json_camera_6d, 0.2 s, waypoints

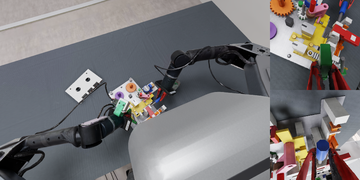R 130 46 704, -26 77 59, 59 60 -53, 14. L -33 115 604, 46 -10 88, 84 37 -40, 11. Camera 773, 0 -38 -93
{"right": {"position": [0.130, 0.046, 0.704], "rotation": [0.764, -0.210, 0.610, 0.593, 0.603, -0.534], "gripper": 0.014}, "left": {"position": [-0.033, 0.115, 0.604], "rotation": [0.286, -0.925, -0.251, 0.841, 0.368, -0.396], "gripper": 0.011}}

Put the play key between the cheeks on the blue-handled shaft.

{"right": {"position": [0.130, 0.046, 0.704], "rotation": [0.763, -0.211, 0.610, 0.593, 0.603, -0.533], "gripper": 0.012}, "left": {"position": [0.013, 0.094, 0.598], "rotation": [0.465, -0.744, -0.479, 0.700, 0.641, -0.316], "gripper": 0.000}}
